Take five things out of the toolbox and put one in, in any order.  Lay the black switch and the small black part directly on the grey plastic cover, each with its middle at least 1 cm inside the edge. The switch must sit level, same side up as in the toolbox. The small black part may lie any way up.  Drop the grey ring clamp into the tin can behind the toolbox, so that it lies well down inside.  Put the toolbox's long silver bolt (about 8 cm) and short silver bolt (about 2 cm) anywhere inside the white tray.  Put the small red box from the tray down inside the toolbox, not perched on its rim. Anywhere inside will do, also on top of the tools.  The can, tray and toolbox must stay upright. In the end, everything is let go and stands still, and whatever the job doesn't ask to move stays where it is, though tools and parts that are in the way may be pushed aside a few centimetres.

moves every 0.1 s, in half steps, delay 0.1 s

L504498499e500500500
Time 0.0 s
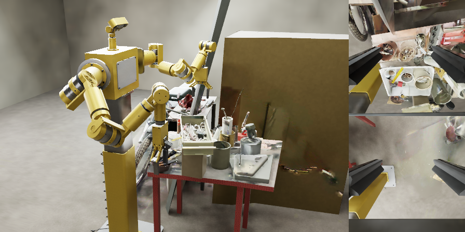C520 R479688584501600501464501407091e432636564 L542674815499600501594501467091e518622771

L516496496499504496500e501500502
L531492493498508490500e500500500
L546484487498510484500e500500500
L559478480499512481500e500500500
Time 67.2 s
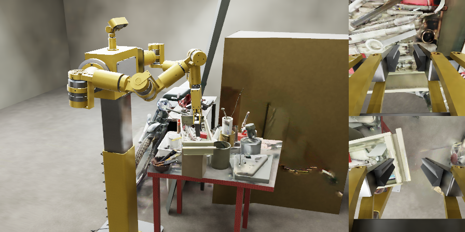C520 R525660626509600499482500402054e465598601 L529689715509600499505500600028e528603782

hold
hold
L499496498496490501500
L500494496493482503500
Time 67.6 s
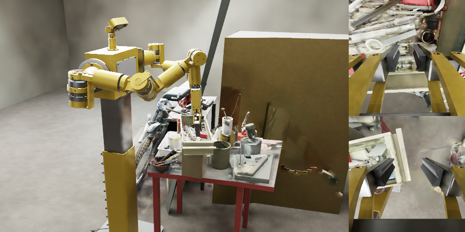C520 R525660626509600499482500402054e465598601 L529688715509600499501501600028e528603782

L500496494491478505500
L499500492489474506500
L499502492487474505500
L498504494487476505500
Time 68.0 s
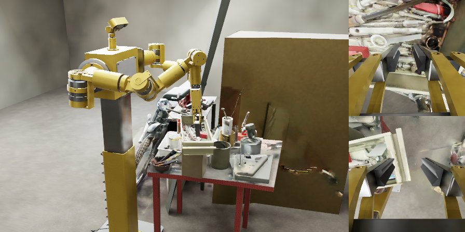C520 R525660626509600499482500402054e465598601 L528688713506599492483509598028e530605785

L500504500493486503500
hold
hold
hold
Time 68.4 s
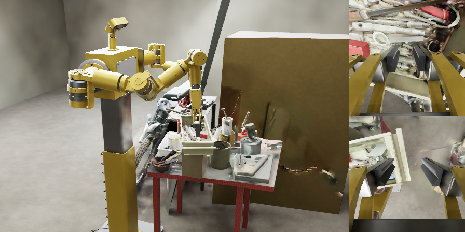C520 R525660626509600499482500402054e465598601 L528689713505599489477512597028e532606789

hold
L500502500
L500504500
L500504500500502500500
L498504501
L498504501
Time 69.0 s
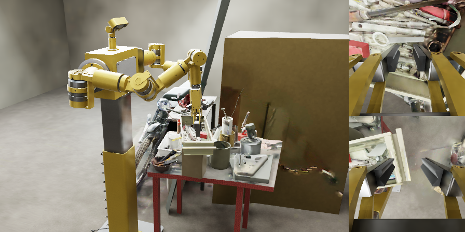C520 R525660626509600499482500402054e465598601 L528689713505599489477512597028e532607789

L498506501
L497506499
L500500500
L500500500
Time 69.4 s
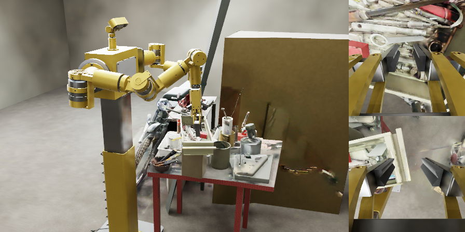C520 R525660626509600499482500402054e465598601 L528690712505599488478513597028e532607789

hold
hold
hold
L500500500500494500500
L498500501500488500500
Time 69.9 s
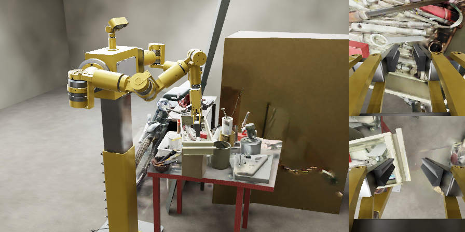C520 R525660626509600499482500402054e465598601 L528690712505599488477513596028e532607789

L499500503500486500500
L498498501500486500500
L498502501500492500500
hold
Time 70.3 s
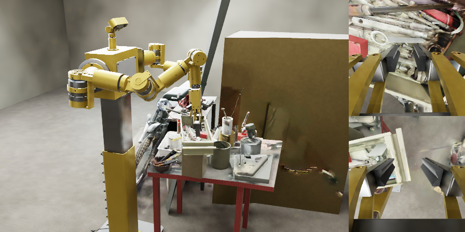C520 R525660626509600499482500402054e465598601 L528690712506599488467513594028e532607789

L500504500
L500506500
L500506500
L500506500
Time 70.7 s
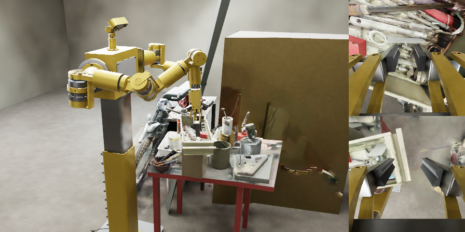C520 R525660626509600499482500402054e465598601 L528690713506599489467513593028e532608789

L500500500
L500500500
L500500500
L500498500
L500496500
hold
L500498500500500500495
L500500500500500500495
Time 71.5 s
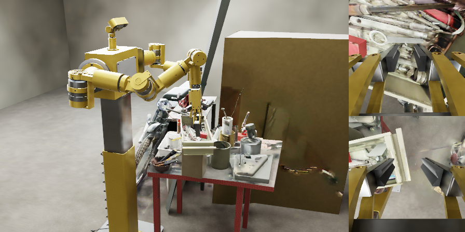C520 R525660626509600499482500402054e465598601 L528690713506599489467513593029e532608788

L500500500500500500495
L500500500500500500495
L500500500500500500495
L500500500500500500495
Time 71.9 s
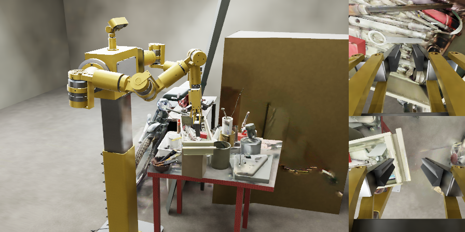C520 R525660626509600499482500402054e465598601 L527690713506599489467512594023e532608788

L500500500500500500495
L500500500500500500495
L500500500500500500495
L500500500500500500508
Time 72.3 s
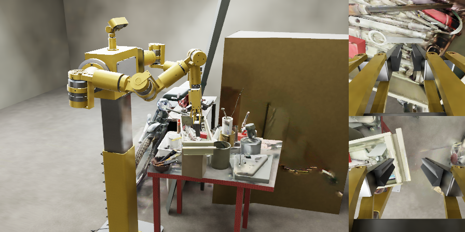C520 R525660626509600499482500402054e465598601 L527690713506599489467512594019e532608788

hold
hold
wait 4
L500496500
L500492500
